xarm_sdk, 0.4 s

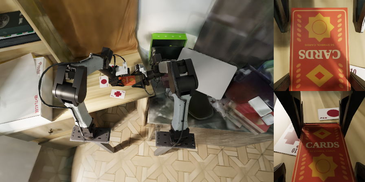R 330 20 52, -16 91 -38, 99 16 -3, 80. L 322 88 53, 7 -52 -85, -99 -17 2, 62. Camera -153 -23 848, 46 2 -89, 6 -100 1
right.set_servo_cartesian([329.7, 19.8, 52.2, -175.0, -67.5, 94.7])
right.set_gripper_position(692)
left.set_servo_cartesian([322.4, 88.4, 53.4, 178.6, -31.8, -79.6])
left.set_gripper_position(540)

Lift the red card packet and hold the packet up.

right.set_servo_cartesian([332.4, 18.3, 47.9, -176.1, -66.3, 95.6])
right.set_gripper_position(347)
left.set_servo_cartesian([320.4, 88.2, 53.2, 178.2, -31.7, -79.7])
left.set_gripper_position(486)
